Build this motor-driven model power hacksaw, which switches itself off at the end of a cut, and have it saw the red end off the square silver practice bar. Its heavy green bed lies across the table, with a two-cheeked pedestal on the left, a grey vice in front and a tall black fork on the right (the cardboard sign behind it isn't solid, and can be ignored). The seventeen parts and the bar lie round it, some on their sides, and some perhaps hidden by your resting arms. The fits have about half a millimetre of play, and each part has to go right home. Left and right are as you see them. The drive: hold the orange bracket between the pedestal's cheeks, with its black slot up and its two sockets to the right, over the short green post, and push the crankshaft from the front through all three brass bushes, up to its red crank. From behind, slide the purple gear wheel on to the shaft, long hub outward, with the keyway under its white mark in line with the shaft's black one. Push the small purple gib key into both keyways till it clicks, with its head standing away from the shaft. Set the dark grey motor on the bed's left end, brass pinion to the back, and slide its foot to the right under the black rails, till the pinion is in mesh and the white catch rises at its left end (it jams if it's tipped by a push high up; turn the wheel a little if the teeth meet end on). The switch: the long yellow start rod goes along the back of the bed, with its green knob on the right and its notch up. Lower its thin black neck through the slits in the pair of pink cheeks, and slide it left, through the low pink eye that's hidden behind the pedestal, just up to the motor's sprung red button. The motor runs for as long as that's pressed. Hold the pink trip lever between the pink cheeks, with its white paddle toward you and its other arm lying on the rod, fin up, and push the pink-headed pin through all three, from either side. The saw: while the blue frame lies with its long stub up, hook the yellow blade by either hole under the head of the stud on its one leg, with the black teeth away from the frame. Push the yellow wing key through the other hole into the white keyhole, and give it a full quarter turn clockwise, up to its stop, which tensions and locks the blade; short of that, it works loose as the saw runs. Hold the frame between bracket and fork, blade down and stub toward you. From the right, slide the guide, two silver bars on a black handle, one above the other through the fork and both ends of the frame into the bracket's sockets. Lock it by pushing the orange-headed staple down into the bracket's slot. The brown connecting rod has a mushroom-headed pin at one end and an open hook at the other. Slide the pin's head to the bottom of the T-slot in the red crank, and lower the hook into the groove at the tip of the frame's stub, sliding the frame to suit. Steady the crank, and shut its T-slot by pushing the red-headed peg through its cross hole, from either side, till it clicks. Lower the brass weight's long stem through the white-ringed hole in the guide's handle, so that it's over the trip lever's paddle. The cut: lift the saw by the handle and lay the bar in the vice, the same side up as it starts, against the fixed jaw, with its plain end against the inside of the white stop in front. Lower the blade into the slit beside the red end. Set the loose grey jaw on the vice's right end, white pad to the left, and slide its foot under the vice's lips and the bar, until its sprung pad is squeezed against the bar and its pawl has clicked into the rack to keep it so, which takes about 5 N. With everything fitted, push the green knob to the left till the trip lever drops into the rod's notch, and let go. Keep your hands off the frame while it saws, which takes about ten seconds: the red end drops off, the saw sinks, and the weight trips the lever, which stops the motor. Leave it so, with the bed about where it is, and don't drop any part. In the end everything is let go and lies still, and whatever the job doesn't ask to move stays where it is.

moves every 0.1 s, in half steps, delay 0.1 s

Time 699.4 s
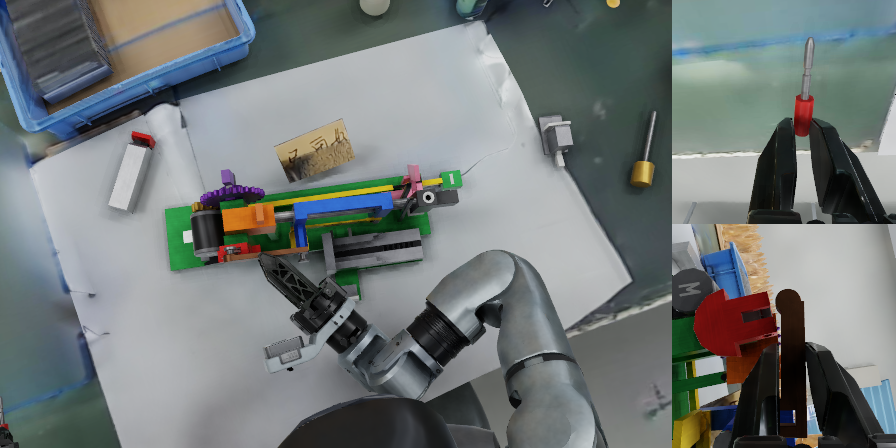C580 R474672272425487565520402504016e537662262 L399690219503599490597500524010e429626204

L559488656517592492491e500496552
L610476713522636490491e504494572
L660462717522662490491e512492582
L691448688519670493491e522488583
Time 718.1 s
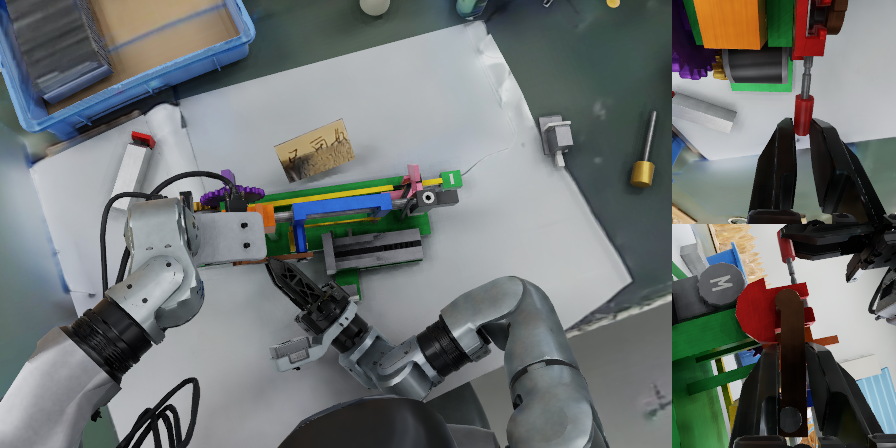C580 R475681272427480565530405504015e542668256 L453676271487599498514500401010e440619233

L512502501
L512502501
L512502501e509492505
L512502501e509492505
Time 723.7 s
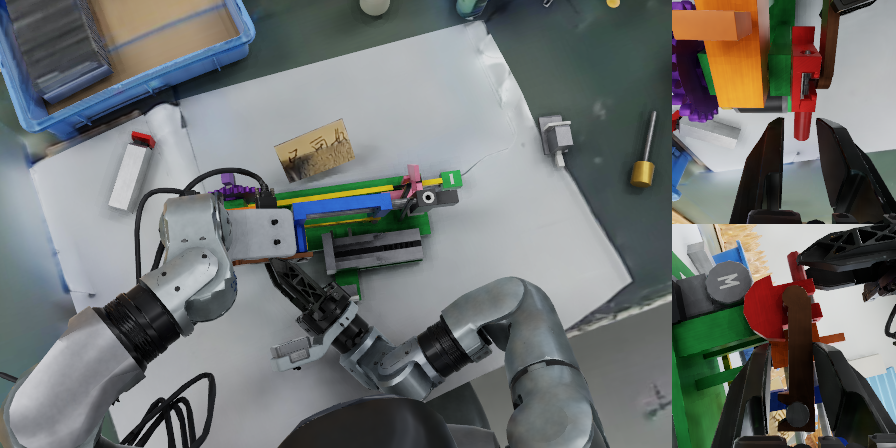C580 R475682272427482566529404506026e542668256 L460676272489599499513500401020e444618237

L492502498
L492502498
L492502498
L492500498
L490500497
L490502497
L492502498
L492502498
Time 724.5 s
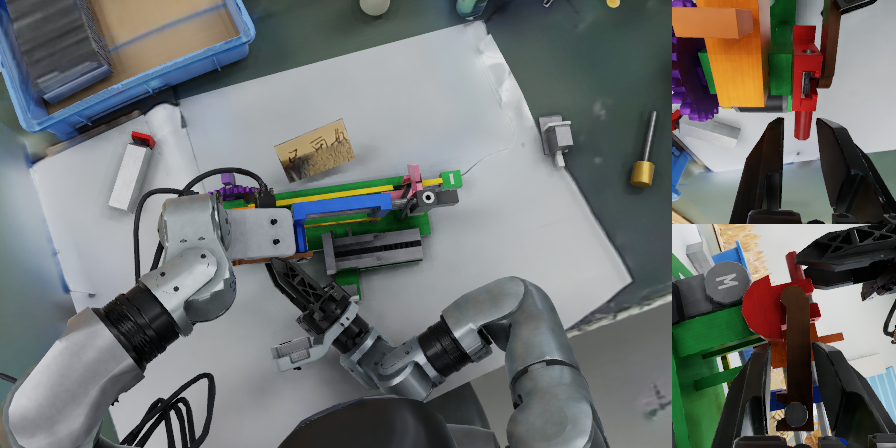C580 R475682272427482566529405506026e542668256 L460676273489599499513500401020e444618237

L492502498
L492502498
L493502496
L493502496
L493502496
L494502498
L494502498
L495502496
L495502496
L495502496
L495502496
L495502496
L494502498
L496502499
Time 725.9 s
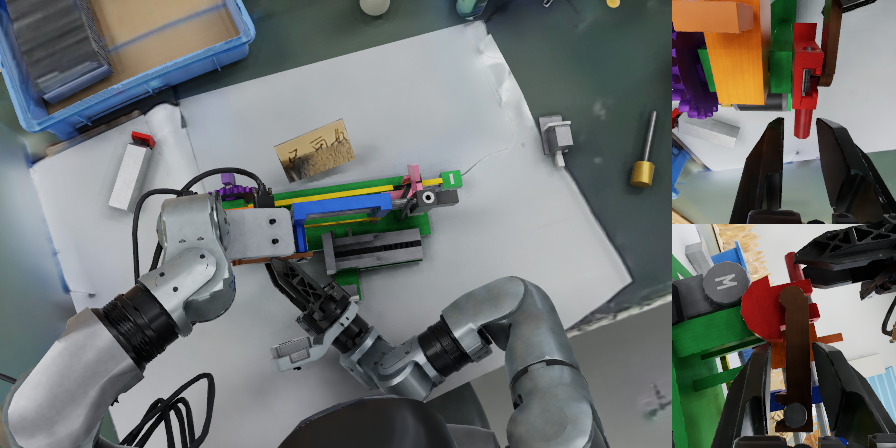C580 R475682272427482566529405506026e542668256 L460676272489599499514500401020e444618237

L496502499
R509502492500500500512 L499490498499500502519
R517504484500500500512 L501478498499500502519
R523508478501500498507 L501468498499500502510
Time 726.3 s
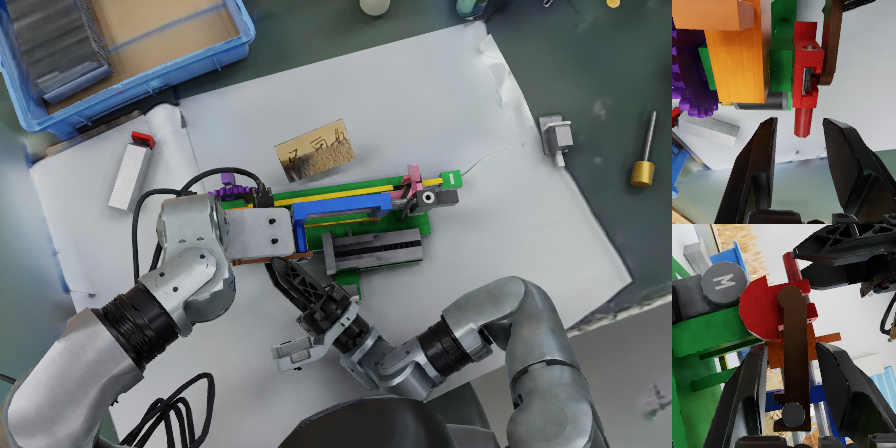C580 R476681271427481566530405505037e543669256 L460675272488599499514501401038e444617237

R518510480 L500476500
R518508480 L498476501
R521508479 L497472503501504502500
R524508476 L497466503501506502500
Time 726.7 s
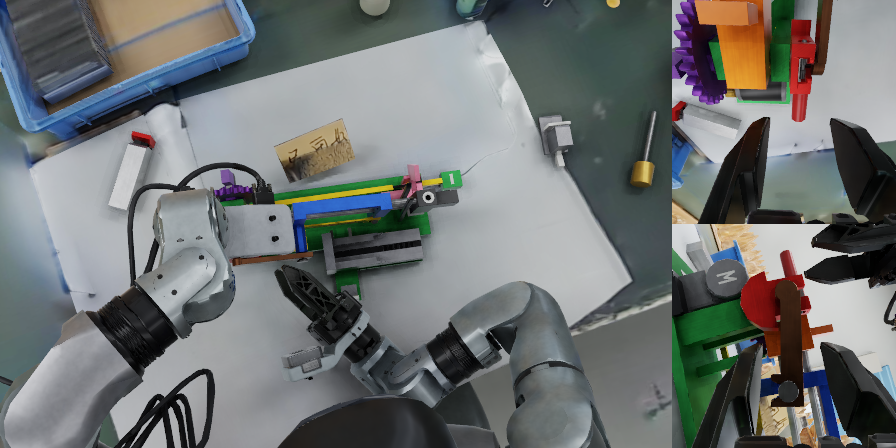C580 R479682269427481566530405505037e545669255 L460671272488599498514500401039e445615236

R524508476 L494466505501508502500
R516508482e517508486 L495478503e505482491
R522508490497500495500e521502492 L493488504503506503500
R514506494e513498499 L494498500e502492494
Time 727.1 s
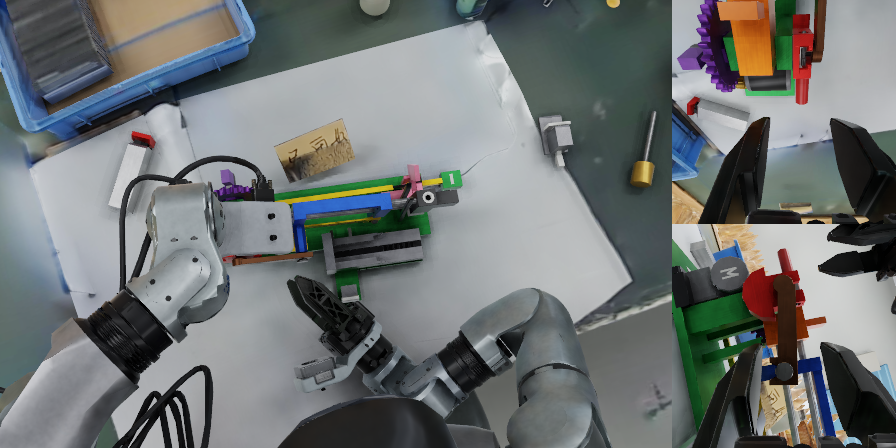C580 R483682266428481566530405505037e548670253 L460666273487599500510501400039e445612235

R520506497498500493500 L493500502501506502500
R514510494498500493500e510496503 L495498503e501496496
R522510496498500491500 L493498502501506502500
R526510495496500491500 L491496504501508502500
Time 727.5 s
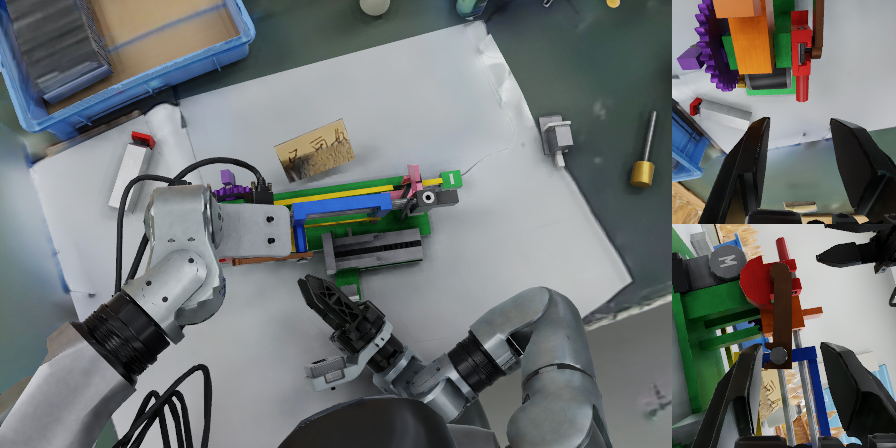C580 R486682266428482567527404503037e551669254 L459666273487599501506502400039e445611234

R532510497495500488500 L490496505503512503500
R533510495495500488500 L490496507503514505500
R535512495495500488500e536494492 L490496505503512505500
R534514497496500486500e536494490 L488496505503512505500
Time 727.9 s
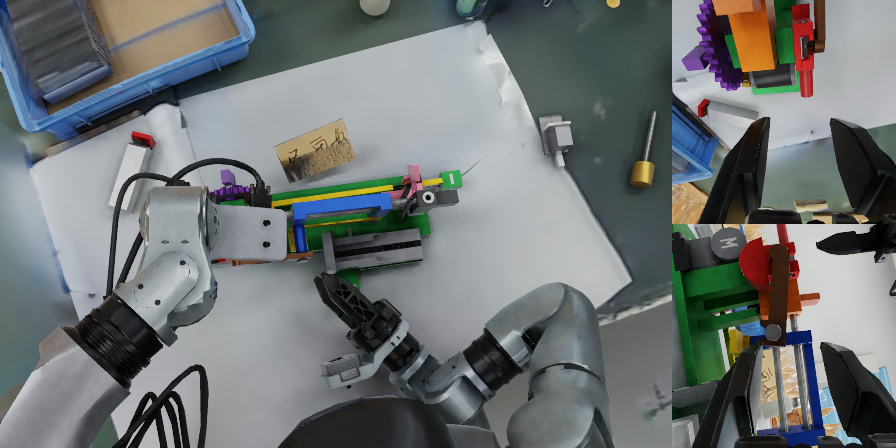C580 R491682267427486567523403504037e554667254 L458665274486599503500503400039e445611233

R531512501498500487500 L488498505505512504500
R528510504498500487500 L488500505503512503500e500488492
R530514503498500487500 L490500505503512505500e502488492
R532516503496500486500 L491504504501512504500
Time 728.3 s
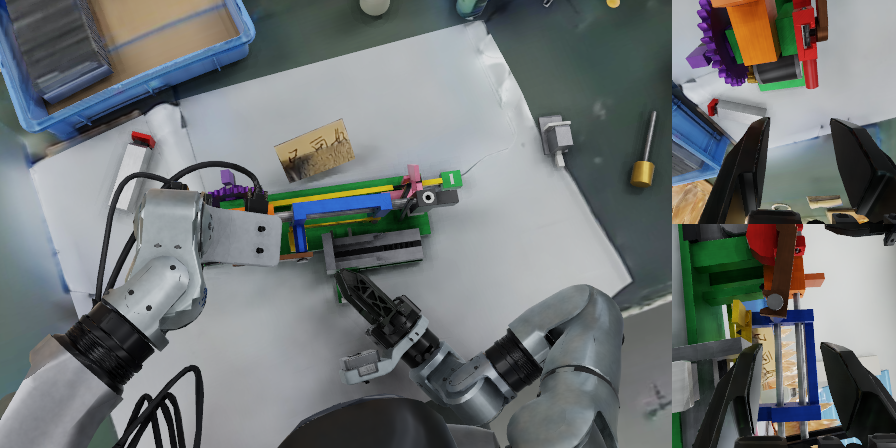C580 R497683269428491568516401503037e560665254 L457665274485599506492505400039e444611231

R532516503496500486500 L491506504501512502500
R530516503496500486500 L488504505503512503500
R521514500496500491500 L491504504501508502500
R520514502496500491500 L491504504501508504500
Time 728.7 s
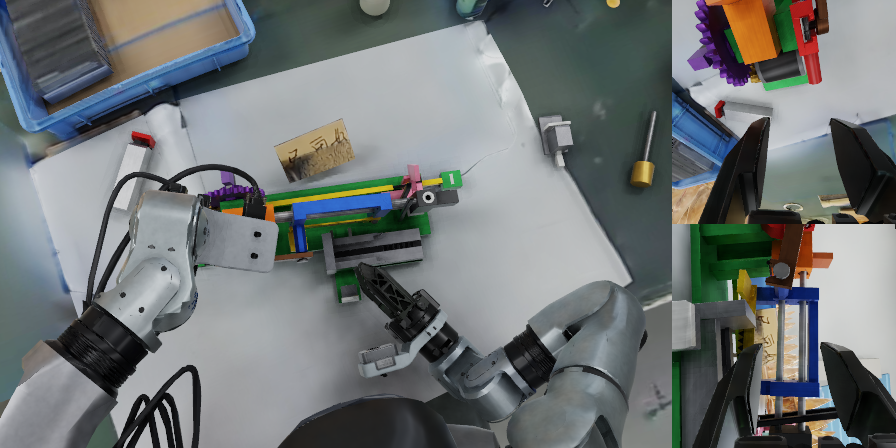C580 R502685271428495569509400503037e564661255 L455665275484598508485506401039e443610230

R526516503495500488500 L491504504501510504500
R533516507496500484500 L488506505503512505500
R532518505494500484500 L486506504503512505500
R532520505494500484500 L488506505503514505500
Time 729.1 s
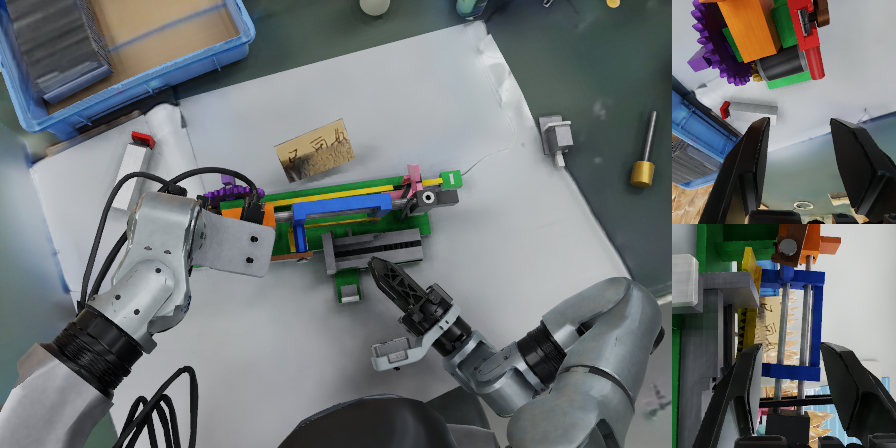C580 R506685273428499569504400502038e567659256 L454666275484598510479507402039e443610230

R534520504494502484500 L488506505503514503500
R532520503494502484500 L489506503501512502500
R530518504494502484500 L489508503501512504500
R532520505494500484500 L489508503503512505500
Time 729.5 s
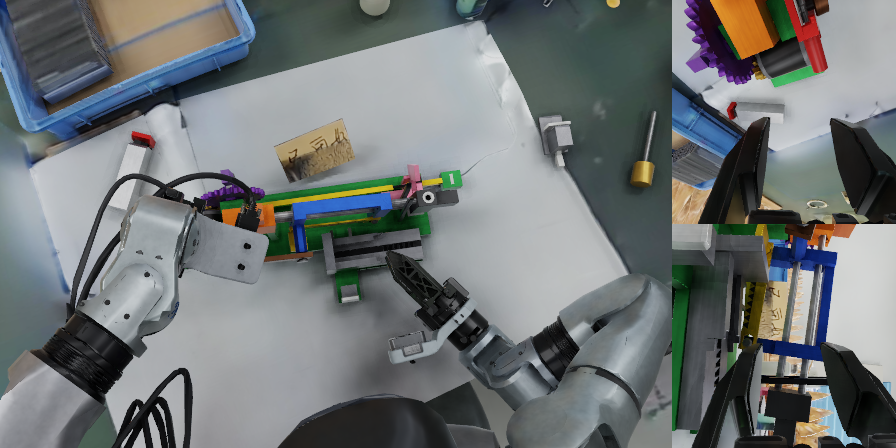C580 R511686275429504570496400502038e570654256 L453667276483598513472508404039e441611229

R536520506492500483500 L486508504503512505500
R538522505493502481500 L488508505503514505500
R536522504495502482500 L488508505501514504500
R536520504495502482500 L486508506503514503500
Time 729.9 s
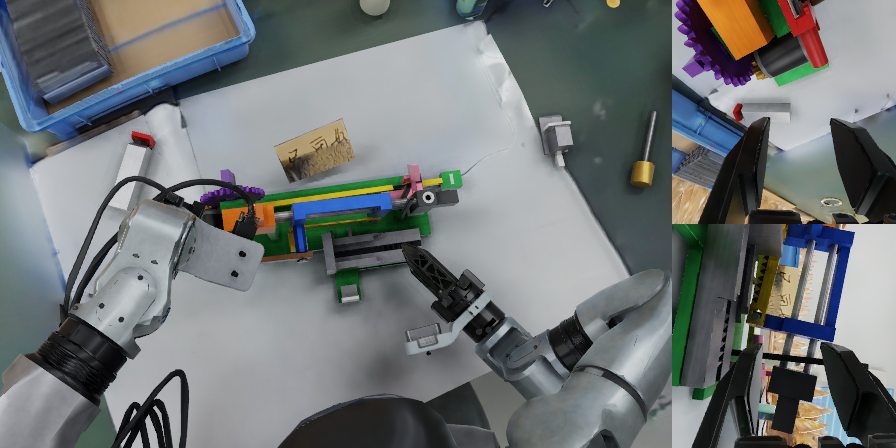C580 R516688277430511571488401503038e572650257 L452668277483597516464509407039e440612228

R528516504496500486500 L489506503501510502500
R530518504496500486500 L491506504503510503500
R532520503494502484500 L488506505503510505500
R540520505495502480500 L486508504503514505500
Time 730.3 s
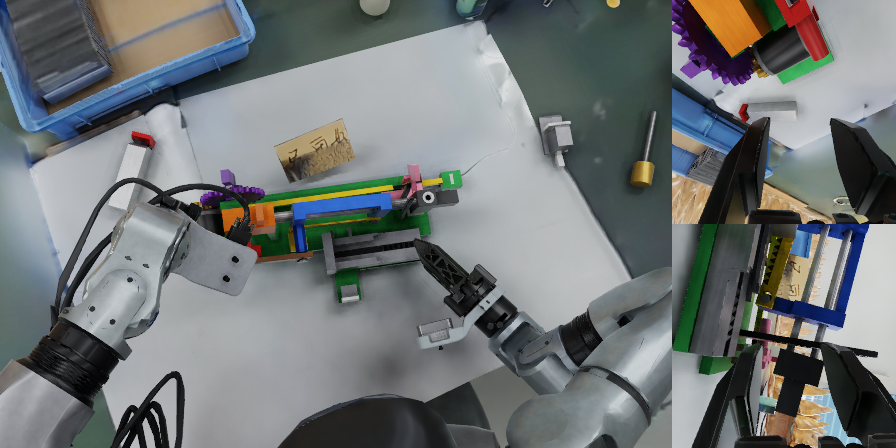C580 R520689278431515571482402504038e574646257 L450669277483597519458510410039e439613227

R540520505495502480500 L486510504501514504500
R540520505495502482500 L486510504503514505500
R540520505495502482500 L488508505503514505500
R540518505495502482500 L486508504503514505500
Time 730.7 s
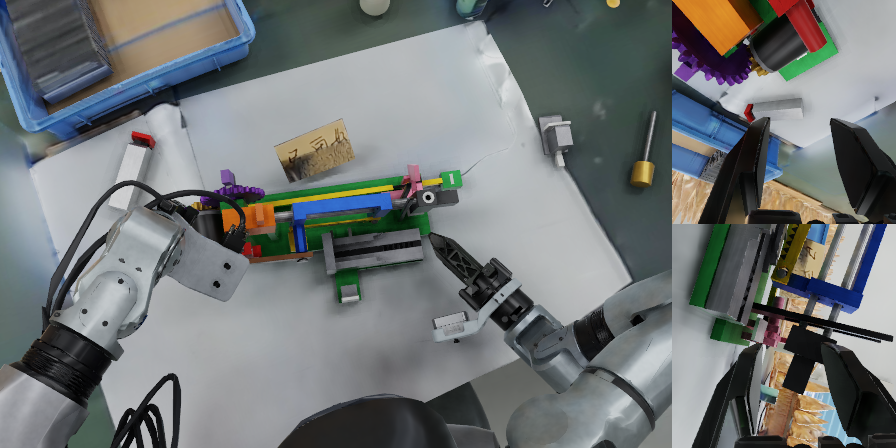C580 R526690281433521571474404504038e575642256 L448670278483596522450511414039e438614226

R542520506495502480500 L486510504501514504500
R542520506493502479500 L486510504503514505500
R544520506494502477500 L486510504503514503500
R544520504494504477500 L486510504503516503500
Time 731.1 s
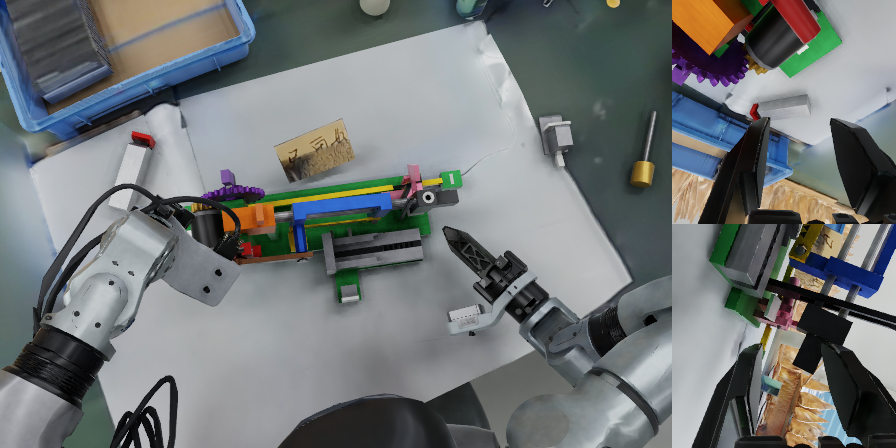C580 R531691283435528571465406505038e576638256 L447672279483595525442511419039e437615225

R541520501495504482500 L488510505501514504500
R543518504495504482500 L488510505501514504500
R544518506495504480500 L486510504503514505500
R546518505496504478500 L486512504503514505500
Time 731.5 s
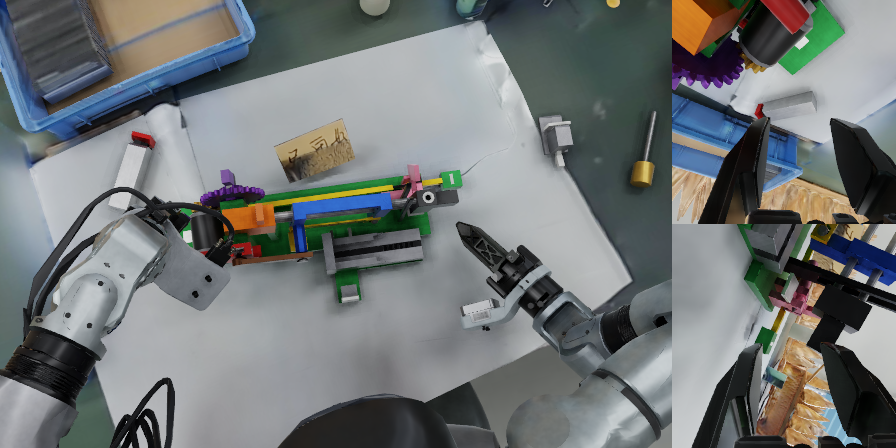C580 R536692284438534571458410506038e577635255 L445673280484595528435512425039e437615225

R547520503494504477500 L484512504503514505500
R549518504494504477500 L484512504501516504500
R541516503495504482500e513486483 L487508502501512502500
R543516502495504482500e514488481 L489508503501512502500
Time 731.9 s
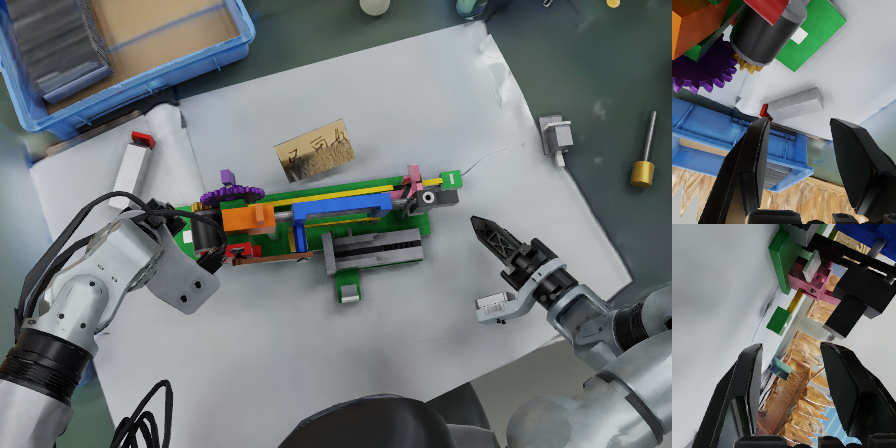C580 R541694286442540571449414507038e578632254 L443675281485594531428512431039e436616224

R542512506497504482500 L487510502503514505500
R543510510497502480500 L486512504503516505500
R546514507496504478500 L484514504503516505500
R551516504494504477500 L484512504501516504500
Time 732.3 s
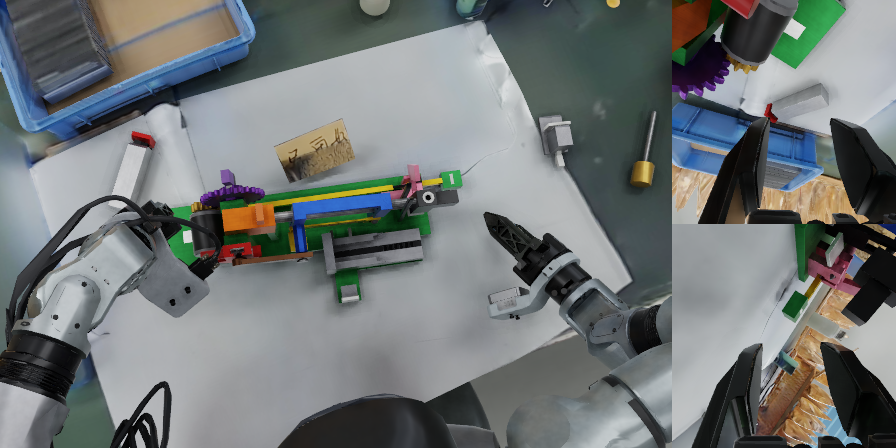C580 R546694288446545571442419508038e580630252 L442676282487593535422512438039e436617224

R542516500495506482500 L489510501501510504500
R544514500495506482500 L487510502501510504500
R547514503495506480500 L489512503501514502500
R553512505496506478500 L484512504501516504500
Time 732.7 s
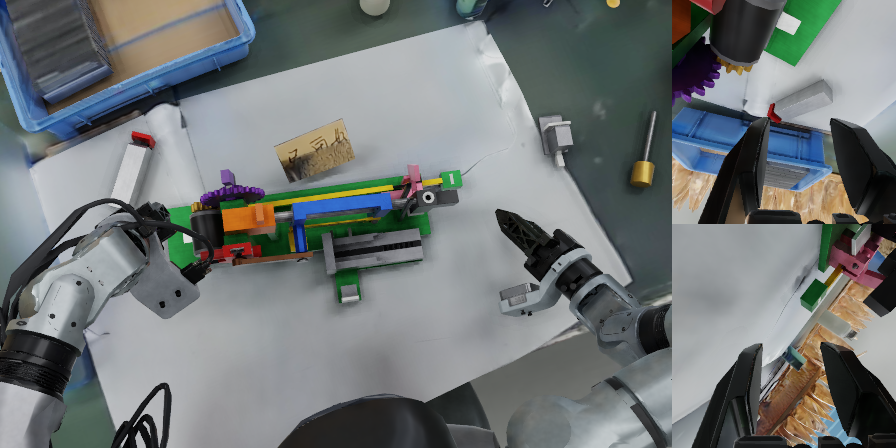C580 R550695289451550571436424509038e580628251 L440678282488592537418512445039e435618224

R553514503494506477500 L484512504503516505500
R553514503494506477500 L484514504503516505500
R542512500495506482500 L489510501501510502500
R544512500495506482500 L487510501501510504500
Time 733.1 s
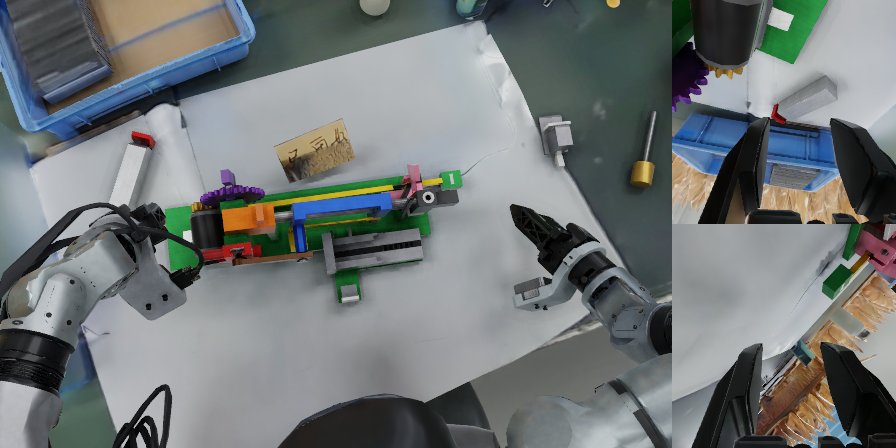C580 R556696291457556571428431511038e581626249 L438680283490591540412511454039e435619224

R549510502495506480500 L489510503501514504500
R555510503496506478500 L484514504503516505500
R557510504496508476500 L482514503503516505500
R555510503496508478500 L485514502503516505500
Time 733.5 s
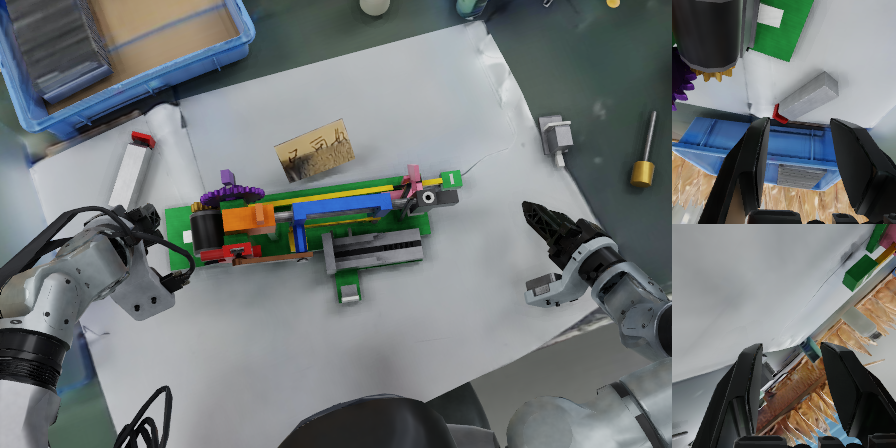C580 R560697292462560570423437511038e581625248 L436681284493590542409511461039e435620225

R555508503496508478500 L483514501501516504500
R558508502495508476500 L484514504501518504500
R558508502495508476500 L482514503502518507500
R558508502496508476500 L482514503502518507500
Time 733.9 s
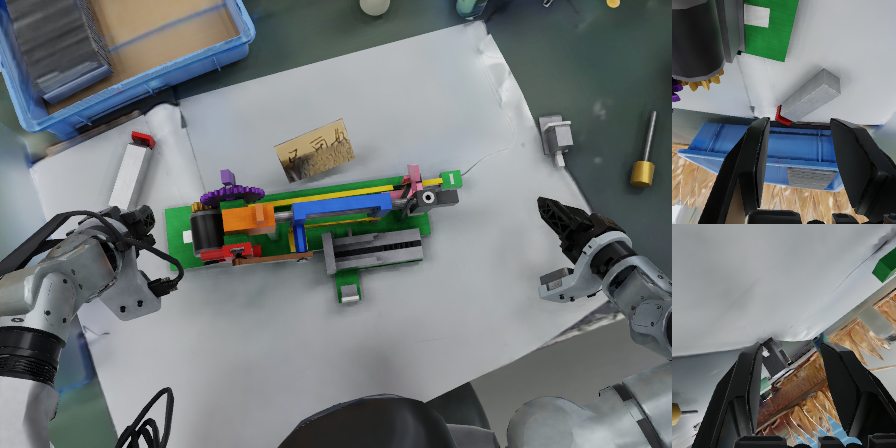C580 R566697293469564570417445513038e581624247 L434683285496589545405510471039e435621225

R556508501496508478500 L485514502503516505500
R556506501496508478500 L482514503503514505500
R558504500496508476500 L484514504503516505500
R560504501496508476500 L482514505502516507500
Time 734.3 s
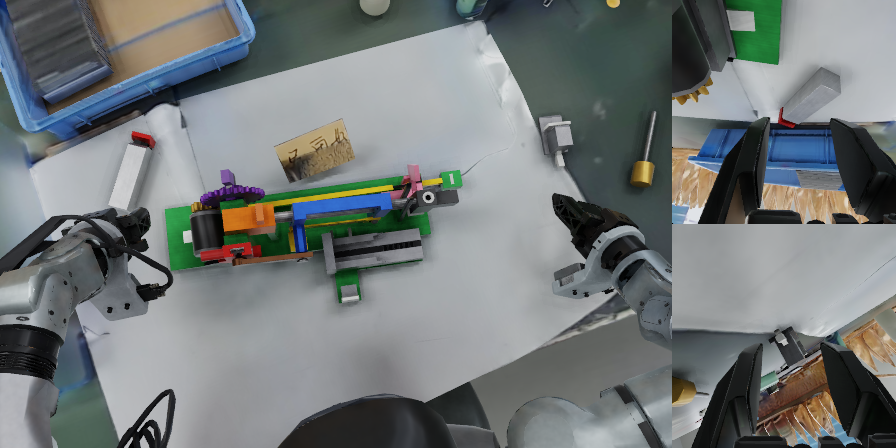C580 R571697294477568570412454515038e582623247 L432685285499588547402509480039e435622226

R560504501496510476500 L482514505502518507500
R556504501496510478500 L482512505503516505500
R556502500496510478500 L482512505503516505500
R558502500496508476500 L480514505504516507500
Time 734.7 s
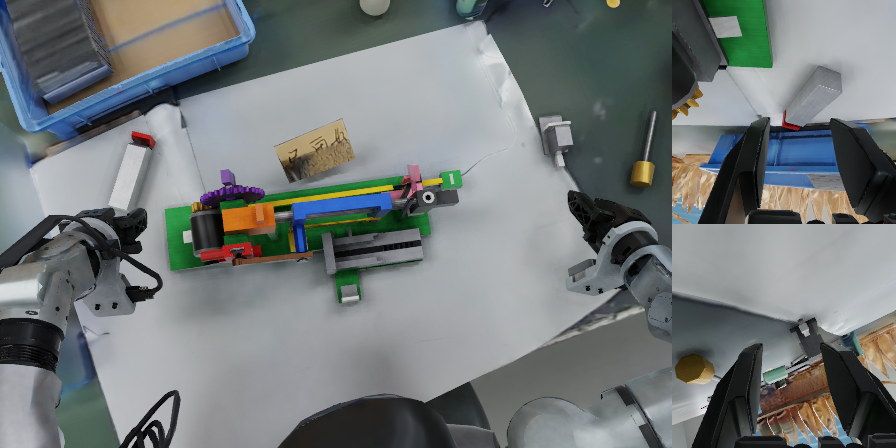C580 R577698296485570570408464517038e582622246 L431688287502588548401507492039e435623227

R560500501496510476500 L482514505504516507500
R558502500496510476500 L482512505504516507500
R554500499498510479500 L482510503503516505500
R554500499498508479500 L482510503503514505500
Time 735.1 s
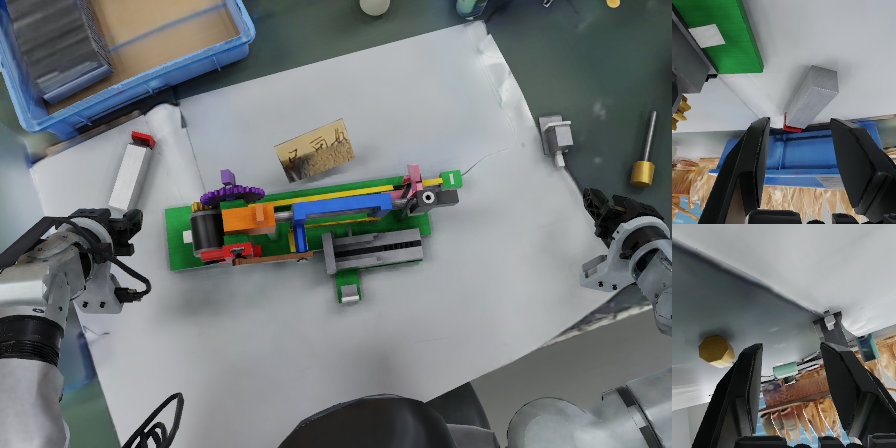C580 R583698297495572569405475520038e582622246 L428690288506586550400505503039e435625228

R550500500497508480500 L482510503503512505500
R548500499497508482500 L485510502503512505500
R542502498498508485500 L485508502503510505500
R540502497498508485500 L485508502500510506500
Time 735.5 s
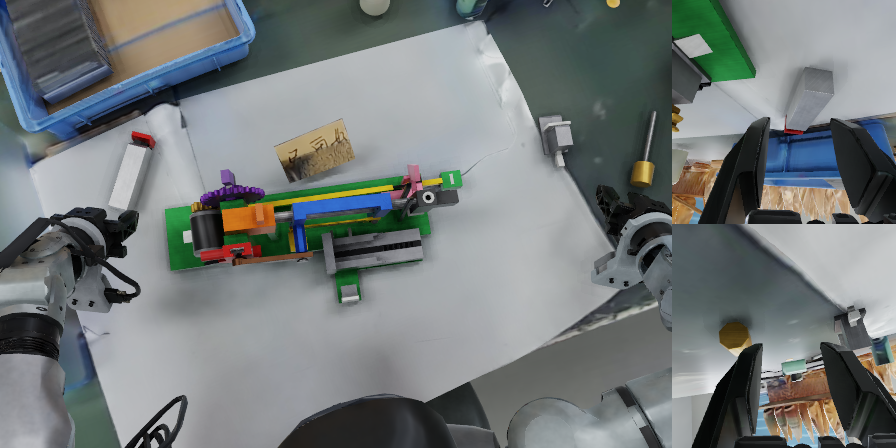C580 R587697298501573568404482521038e582622246 L427692288509585551401504510039e435627229

R540500497498508485500 L487508502501508504500
R543500496498508485500 L487508501501508504500
R539500495498508485500 L487506501501506504500
R535500493499506489500 L490504499501504504500
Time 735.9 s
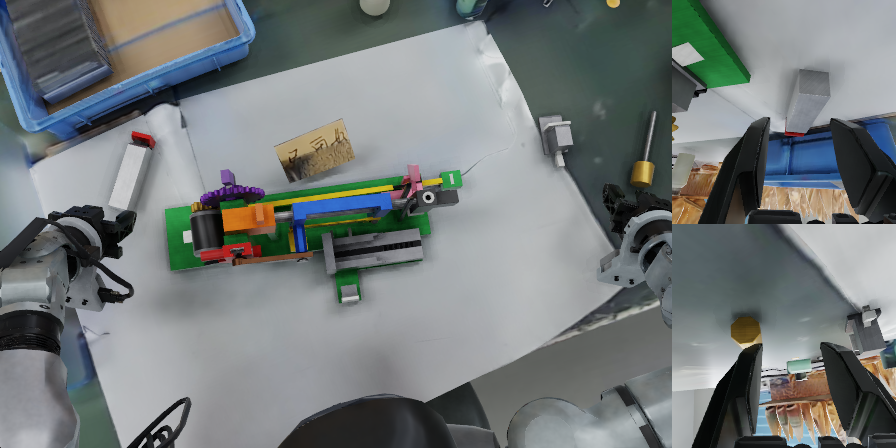C580 R589698298505573568403487522038e582622247 L426693289510585551401503515039e435628230

R535500495499506489500 L490504499501504504500
R535500495499506489500 L488504499
R535504493499508489500 L488506499499504504500
R537504494499508489500 L488506499499506504500
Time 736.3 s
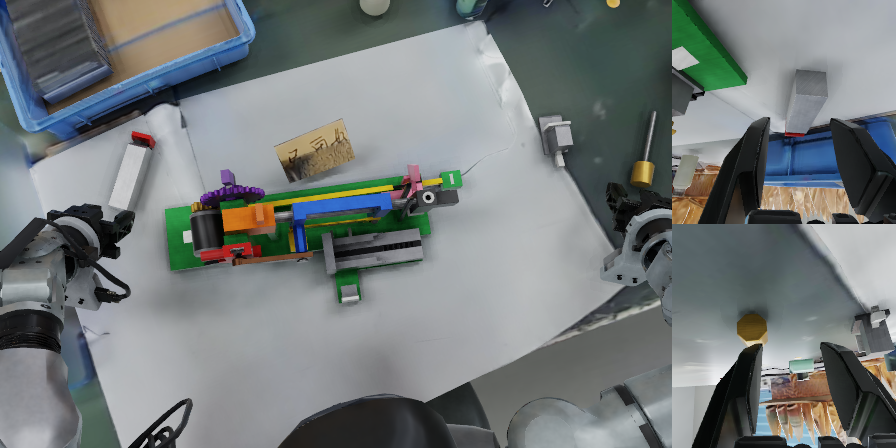C580 R591698298507573568403489522038e581623247 L425693289511585552402502518039e436629230

R537502494499508487500 L488506499501506504500
R540502493499510487500 L488506499501504504500
R540502493498508487500 L490504499501504504500
R540502493497508489500 L488504499501504504500
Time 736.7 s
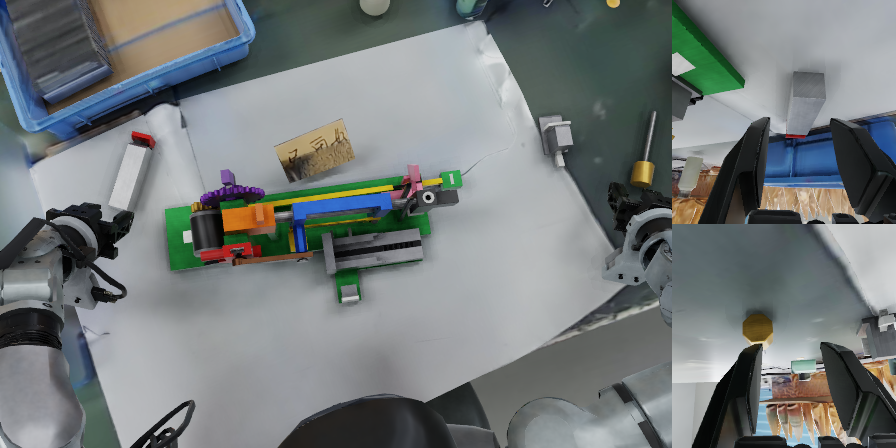C580 R592698299510573568403492522038e581623248 L425694289512584552402501521039e436630231

R540502493499508489500 L488506499501506504500
R536504492499508489500 L488506499499506504500
R537502494499510489500e506506493 L488504499499504504500
R537500494499510489500e507504491 L490502499
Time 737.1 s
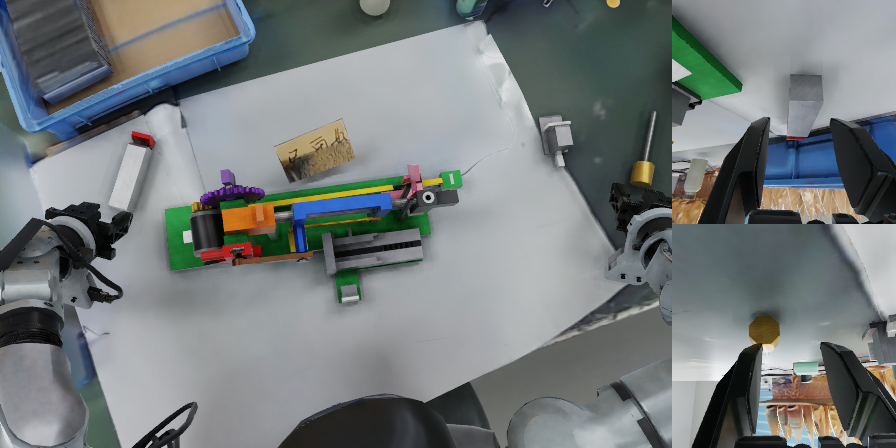C580 R594700298512573567403496522038e581624248 L424695290514584552403501524039e436631231

R527494501502506492500 L490502497
R518488509506504495500 L492502498
R526492497502506494500 L492502498
R528494496500506494500 L491502495
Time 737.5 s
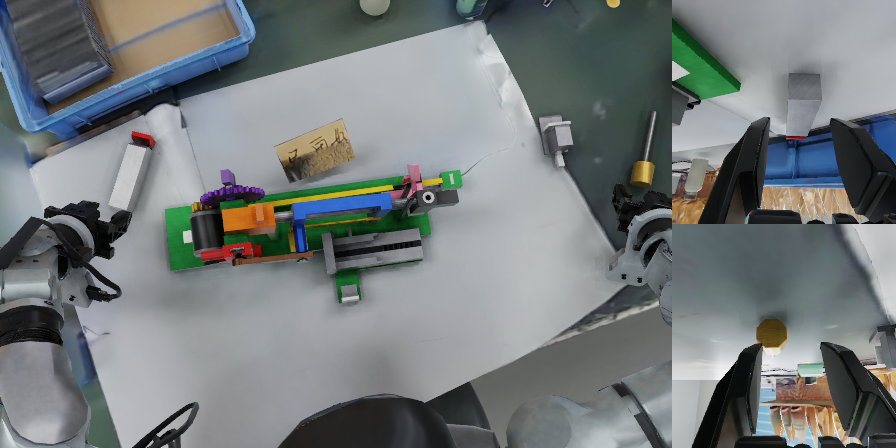C580 R594700299513573567403496523038e581625248 L424695290514584552403500525039e436631232

R529496494500506494500 L491504495
R529496494500506494500 L493504496
R526494495500506494500 L493502496
R526496495500506494500 L492502498
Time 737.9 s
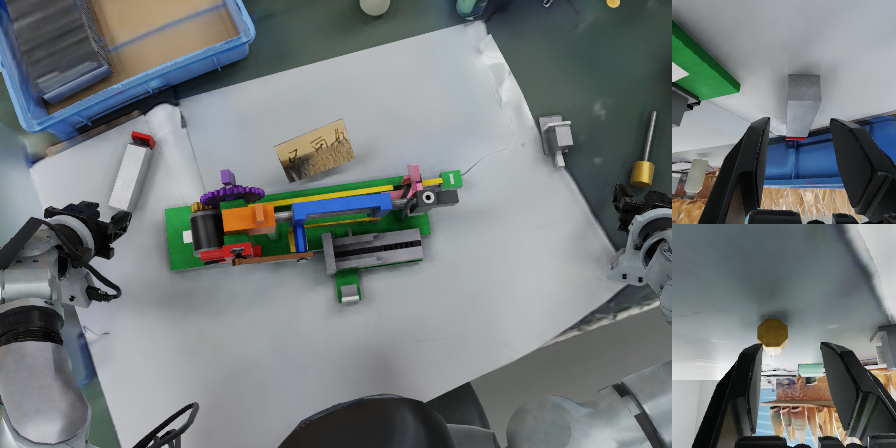C580 R594700299514573567403497523038e581625248 L424695290514584552403501525039e436631232

R526496495500506494500 L493502496
R526494495502506494500 L492502498
R526494495502506494500 L493500496
R526494495502506494500 L491500495
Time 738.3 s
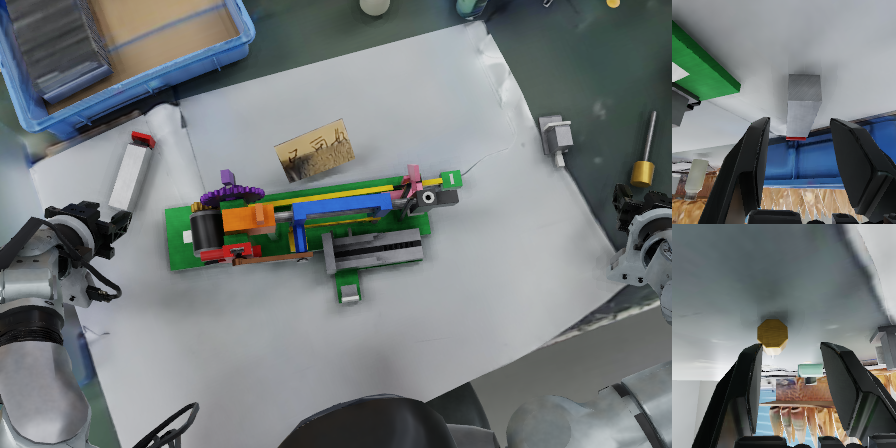C580 R594700299514573567403497523038e582625248 L424695290514584552403501525039e436631232

R527496493500506494500 L493502496
R527496493500506494500 L492500498
R527496493500506494500 L490500497
R527496493500506494500 L492500498
R527496493500508494500 L492500498
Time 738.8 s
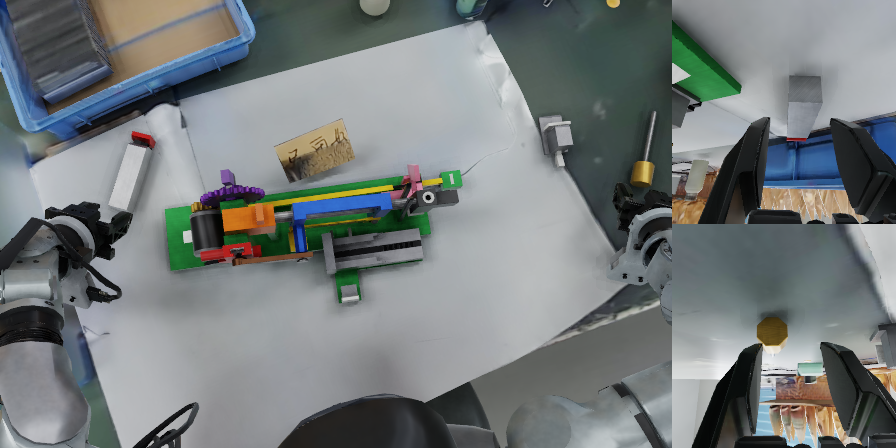C580 R595700299514573567403497523038e582625248 L424695290514584552403501525039e436631232

R523498494500506494500 L490500497
R516500494499504496500 L492500498
R514500496 L492500498
R514500496 L490500497
